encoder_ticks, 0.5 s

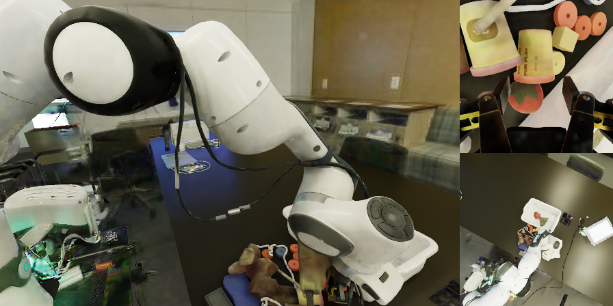R joints -21 58 6 -89 42 141 -20, 671 -106 53, 19 47 -86, 49 71 50, 60. Camera 290 -446 557, 35 88 -31, 92 -38 -6
1810,2705,2113,1032,2531,3649,1822,60

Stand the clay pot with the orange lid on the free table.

1817,2736,2116,1057,2536,3664,1829,60
